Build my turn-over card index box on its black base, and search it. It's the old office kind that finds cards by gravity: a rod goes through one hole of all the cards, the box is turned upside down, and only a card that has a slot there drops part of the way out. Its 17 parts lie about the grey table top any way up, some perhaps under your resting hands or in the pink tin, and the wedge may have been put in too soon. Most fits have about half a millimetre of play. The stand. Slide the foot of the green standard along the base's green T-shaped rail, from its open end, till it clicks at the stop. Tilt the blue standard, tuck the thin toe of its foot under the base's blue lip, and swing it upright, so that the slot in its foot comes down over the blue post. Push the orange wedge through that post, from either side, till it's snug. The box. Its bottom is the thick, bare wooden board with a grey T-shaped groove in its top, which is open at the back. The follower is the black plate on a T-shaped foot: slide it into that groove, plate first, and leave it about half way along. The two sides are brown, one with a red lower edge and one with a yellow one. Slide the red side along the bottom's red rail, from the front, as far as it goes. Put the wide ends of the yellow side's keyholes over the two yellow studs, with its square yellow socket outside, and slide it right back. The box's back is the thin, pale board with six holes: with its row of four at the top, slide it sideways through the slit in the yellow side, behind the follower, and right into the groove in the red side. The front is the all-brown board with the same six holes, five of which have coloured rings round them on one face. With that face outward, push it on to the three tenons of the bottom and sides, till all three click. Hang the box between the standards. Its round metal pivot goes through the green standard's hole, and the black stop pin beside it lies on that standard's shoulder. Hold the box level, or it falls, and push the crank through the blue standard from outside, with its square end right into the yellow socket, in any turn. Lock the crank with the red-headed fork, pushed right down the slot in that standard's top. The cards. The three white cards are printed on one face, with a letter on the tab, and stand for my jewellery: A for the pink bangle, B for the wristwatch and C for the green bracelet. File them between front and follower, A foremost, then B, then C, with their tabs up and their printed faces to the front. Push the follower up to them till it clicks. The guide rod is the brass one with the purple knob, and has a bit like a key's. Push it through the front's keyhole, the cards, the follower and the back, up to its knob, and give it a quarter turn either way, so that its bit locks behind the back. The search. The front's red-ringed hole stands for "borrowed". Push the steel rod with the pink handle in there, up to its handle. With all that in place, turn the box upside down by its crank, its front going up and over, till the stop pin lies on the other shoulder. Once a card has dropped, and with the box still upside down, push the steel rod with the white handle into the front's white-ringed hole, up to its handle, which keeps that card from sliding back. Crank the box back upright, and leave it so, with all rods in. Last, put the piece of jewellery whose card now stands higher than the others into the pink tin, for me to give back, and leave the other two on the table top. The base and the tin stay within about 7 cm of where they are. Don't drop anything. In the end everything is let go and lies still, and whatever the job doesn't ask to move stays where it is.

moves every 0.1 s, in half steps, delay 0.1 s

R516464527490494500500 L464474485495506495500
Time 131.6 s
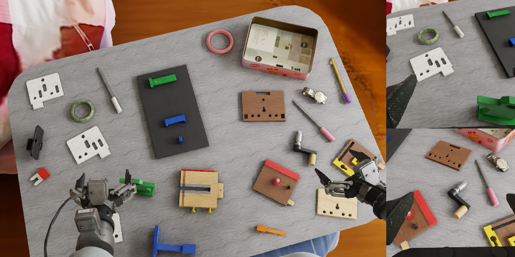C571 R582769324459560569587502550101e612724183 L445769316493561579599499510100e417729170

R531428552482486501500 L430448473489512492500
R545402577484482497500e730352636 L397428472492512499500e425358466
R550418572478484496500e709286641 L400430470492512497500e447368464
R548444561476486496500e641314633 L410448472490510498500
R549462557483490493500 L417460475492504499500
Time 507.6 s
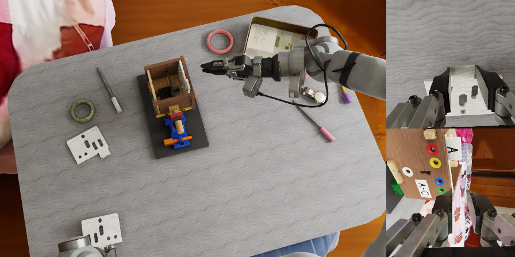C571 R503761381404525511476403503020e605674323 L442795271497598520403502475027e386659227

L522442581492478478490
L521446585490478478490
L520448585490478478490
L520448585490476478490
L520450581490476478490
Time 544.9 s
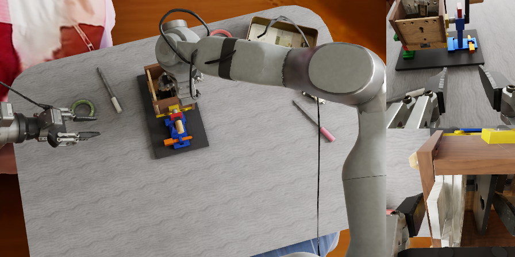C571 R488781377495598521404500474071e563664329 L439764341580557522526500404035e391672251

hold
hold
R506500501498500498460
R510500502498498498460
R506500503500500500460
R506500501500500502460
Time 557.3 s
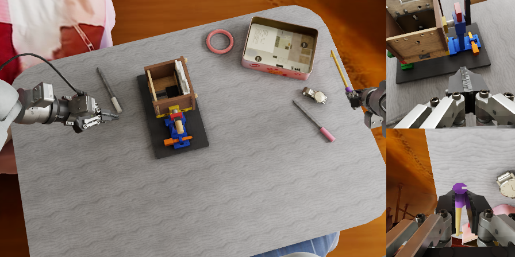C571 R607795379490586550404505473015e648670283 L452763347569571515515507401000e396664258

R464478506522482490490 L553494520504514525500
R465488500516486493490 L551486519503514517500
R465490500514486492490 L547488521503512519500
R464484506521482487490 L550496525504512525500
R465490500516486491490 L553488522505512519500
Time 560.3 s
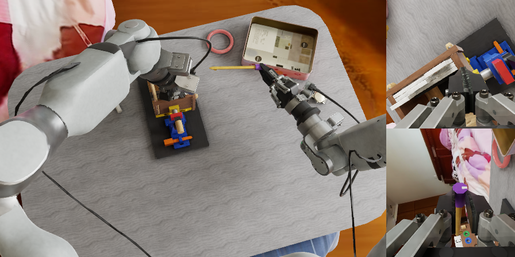C571 R540771388439506579488598484015e613682319 L491767364525596508477514404000e428656288

R476500508516490491490 L497508495
R473502505516488491490 L497508495
R473500505516486491490 L497506495e490518498
R485498505511492494490 L497506495e488520498
R491504505507496495490e470504511 L499506496
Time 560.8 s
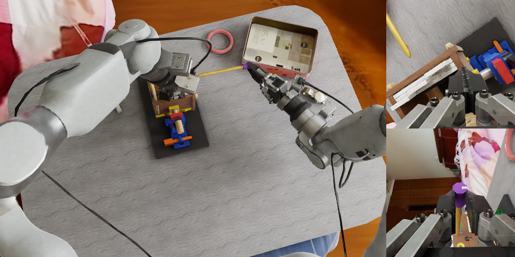C571 R533771389431501572497600496015e605684323 L491767364525596508476514404000e427657288

R490508500e467506512 L497506495
R490510500 L497506495
R494510501 L497506495
R494508501502498498490 L497506495
R491506503 L497506495
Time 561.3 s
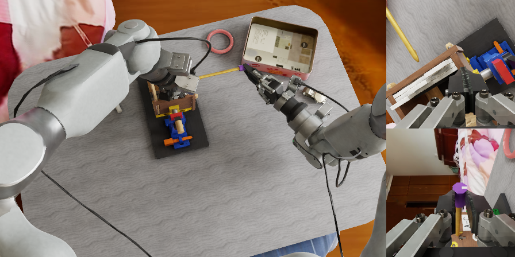C571 R531773389429500571499600498015e600686325 L491767364525596508477514404000e426659288

R491504503 L497506495e492518499
R496502501 L497506495e492518499
L499506496
R501496504 L497506495
R500496502 L497506495
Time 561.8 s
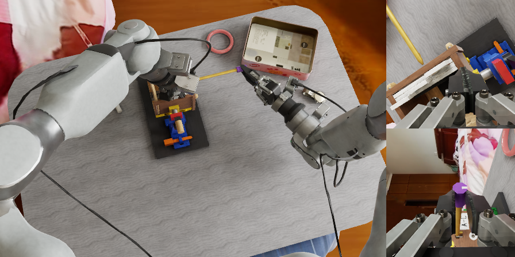C571 R529775389429500570500600499015e598688325 L491767364525596508477514404000e425660287

R500496502 L497506495
R502496502 L497506495
R502496502 L497506495
R500496502 L497506495
R500496502 L497506495
R502496502 L497506495
R502496502 L497506495
R500496502 L497506495
R500496502 L497506495
R500498502504502501490 L497506495
R498500500 L497506495
R492502497502502502490 L497506495
R490500498 L497506495
R486498498 L497506495
R488496500 L497506495
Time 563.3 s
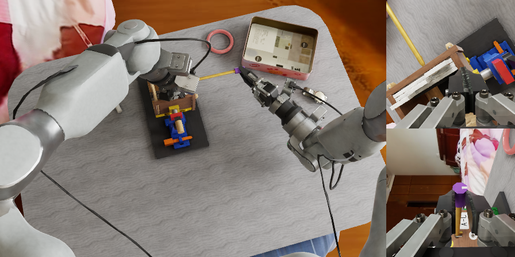C571 R528776388430499571498600500015e597690325 L491767364525596508477514404000e425660287

R488496500 L497506495
R488498498 L497506495
R486498498 L497506495
R486498498 L499506496
R490498500 L499506496
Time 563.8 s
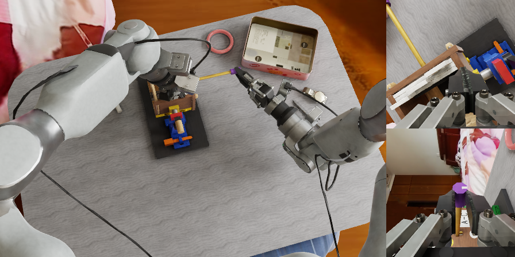C571 R525775387430498571498600501015e596690325 L491767364525596508477514404000e425660287

R498498502 L497506495
L497506495
L497506495
L497506495
L497506495
L497506495
L497506495
L497506495
L497506495
L497506495
L497506495
L497506495
L497506495
R488498498500500500504 L497506495
R478498496 L497506495
R473498493 L499506496
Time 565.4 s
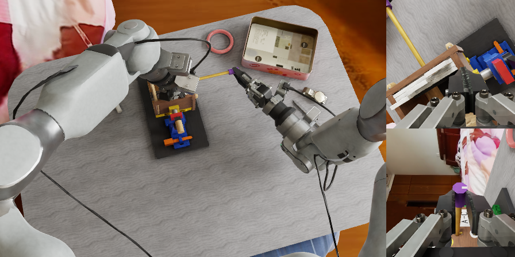C571 R523775387430498571499600501015e595690325 L491767364525596508477514404000e425661287

R481500493 L499506496
R485500493 L497506495
R485502493 L497506495
R483502493 L499506496
R483502493 L499506496
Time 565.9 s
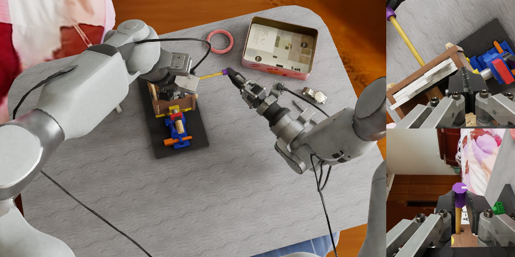C571 R519775387430498571499600501015e594690326 L491767364525596508477514404000e425661287

R483502493 L497506495
R485502493 L497506495
R489502494 L499506496
R493502495 L499506496
R495502495 L497506495
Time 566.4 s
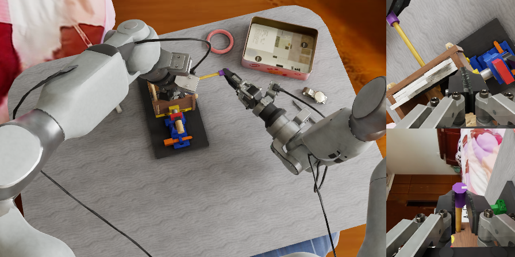C571 R517775386430498571499600501015e592690326 L491767364525596508477514404000e425661287

R495502495 L497506495
R495502495 L499506496
R497502495 L499506496
L497506495
L497506495
L499506496
L499506496
L497506495
L497506495
L499506496
R489500496 L499506496
R477500494 L497506495
R469500492 L497506495
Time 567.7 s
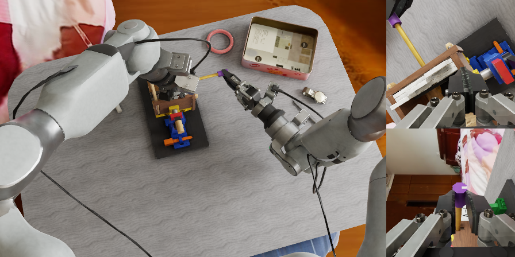C571 R516775385430498572499600501015e592691326 L491767364525596508477514404000e425661287

R472498495 L499506496
R478500496 L499506496
R480500497 L497506495
R484500497 L497506495
R492500501 L499506496
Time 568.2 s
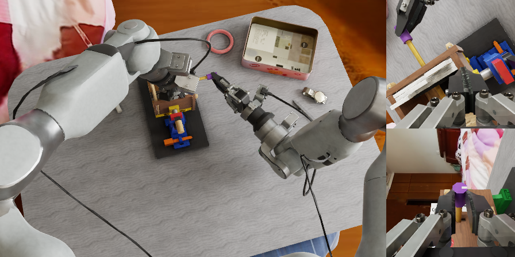C571 R509775383430498571498600501015e589692327 L491767364525596508477514404000e425661287

R494500501 L499506496
R492498501 L497506495
R490498500 L497506495
R490500500 L499506496
R492500501 L499506496
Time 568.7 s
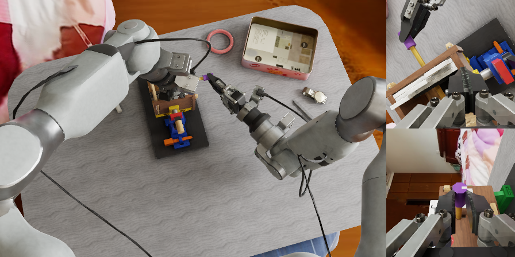C571 R506775382430498571498600501015e587692327 L491767364525596508477514404000e425661287

R496500501 L497506495
L497506495
L499506496
R501498504 L499506496
R501498504 L497506495
L497506495
L499506496
L499506496
L497506495
L497506495
L499506496
L499506496
L497506495
R492500499 L497506495
R484500497 L499506496
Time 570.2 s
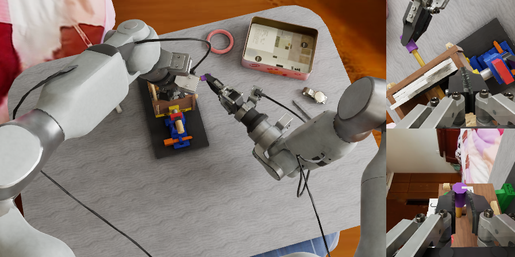C571 R505775382430498571498600501015e587692327 L491767364525596508477514404000e425661287

R477500494 L499506496
R475500492 L499506496
R483500493 L499506496
R485500493 L499506496
R485500493 L499506496
